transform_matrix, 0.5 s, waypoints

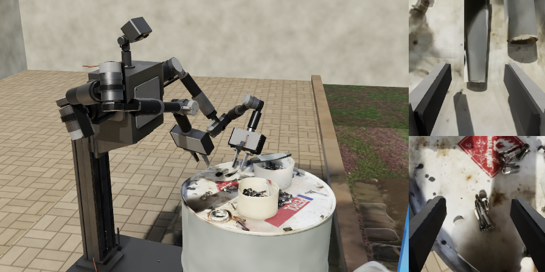R 379 -134 153, 16 47 -87, 95 -31 0, 43. L 447 139 28, -18 -54 -82, -95 32 0, 35. Camera 945 -1680 856, -32 88 -34, 94 34 0
right matrix: 0.267 0.950 0.159 0.379 0.824 -0.311 0.473 -0.134 0.499 0.005 -0.867 0.153; gripper: 0.043
left matrix: -0.262 -0.948 -0.183 0.447 -0.776 0.319 -0.544 0.139 0.574 0.000 -0.819 0.028; gripper: 0.035

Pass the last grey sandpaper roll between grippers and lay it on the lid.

right matrix: 0.262 0.952 0.157 0.379 0.825 -0.306 0.475 -0.134 0.500 0.005 -0.866 0.153; gripper: 0.044
left matrix: -0.258 -0.950 -0.176 0.467 -0.779 0.313 -0.543 0.199 0.571 -0.003 -0.821 0.087; gripper: 0.033
